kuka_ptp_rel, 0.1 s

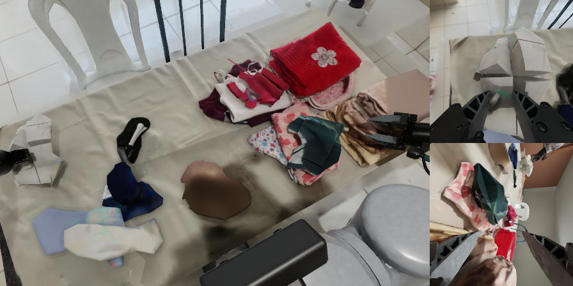R joints -18 27 -33 -75 -67 -48 -68, 180 -523 182, 72 54 -42, 35 25 91, 74. L joints 13 -29 -3 -63 -83 54 -6, 559 429 152, 43 -5 -90, -9 -100 1, 34. Camera 103 31 824, 35 -18 -92, -45 -89 0

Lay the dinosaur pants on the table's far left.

L: PTP_REL {A1 -0.52, A2 -5.07, A3 4.31, A4 8.11, A5 0.91, A6 -3.90, A7 -5.05}
L: GRIP(0.0)
